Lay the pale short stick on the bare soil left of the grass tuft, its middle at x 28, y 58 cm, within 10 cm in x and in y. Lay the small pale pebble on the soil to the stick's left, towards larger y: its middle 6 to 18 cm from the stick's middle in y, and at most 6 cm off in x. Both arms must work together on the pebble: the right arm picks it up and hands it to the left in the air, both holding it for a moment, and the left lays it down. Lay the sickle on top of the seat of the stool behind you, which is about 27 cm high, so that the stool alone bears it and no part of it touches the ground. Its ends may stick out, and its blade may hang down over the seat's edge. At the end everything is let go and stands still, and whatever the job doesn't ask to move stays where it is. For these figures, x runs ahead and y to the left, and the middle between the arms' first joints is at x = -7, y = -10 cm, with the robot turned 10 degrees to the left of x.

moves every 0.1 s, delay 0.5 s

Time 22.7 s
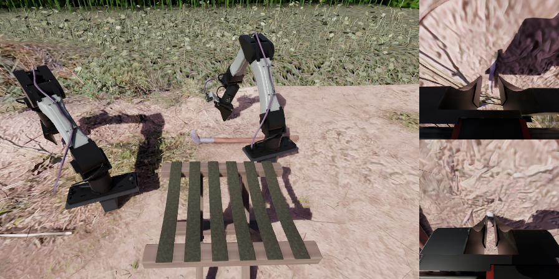C536 R517655508458591497495502600015 L318657461479593530584502554040

R494459516511499504490 L483413516513500513500
R492451518513499505490 L485411514513500513500
R493450518513499505490 L487415512513500513500
R495465512509499503490 L492437509509500509500
R496479507505499502490 L495456506506501506500
R498497501501499500490 L498481503503501502500
R500507498498499499490 L501496501501500500500
R500506498 L500495501
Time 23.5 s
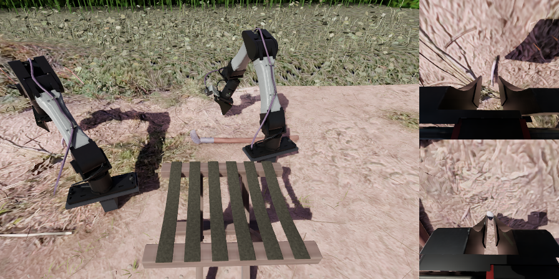C536 R516643512455589507495490599015 L313635465468586540584506554040

R500506498 L500495502
R499506498 L500495502
R500506498 L500495502
R500506498 L499495501
R500506498 L499495501
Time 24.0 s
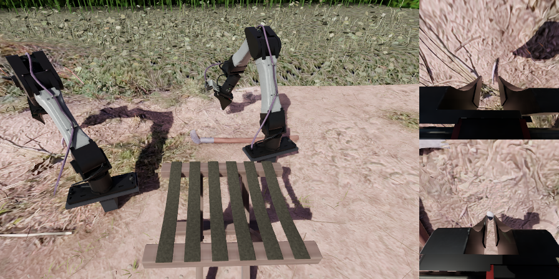C536 R516640513454588510496487599015 L312630466466585542584506555040

R500506498 L500495502
R500506498 L500495502
R500506498 L500495502
R500505498 L500495501
R499502499 L500495501
L500495501
R498499501 L500495502
R498499502 L500495502
R498499501 L500495501
R498499501 L499495501
R498499502 L500495501
R498499501 L500495502
R498499501 L500495502
R498499501 L500495502
R485490496497502506490 L515490507502498493500
R471482491494505512490 L530486512503496485500
R458474487491508518490 L542481516504495478500
R450466486490509523490 L551481520505495474500
R448460487490511525490 L560488520504495470500
R446454490491512527490 L564496516502494467500
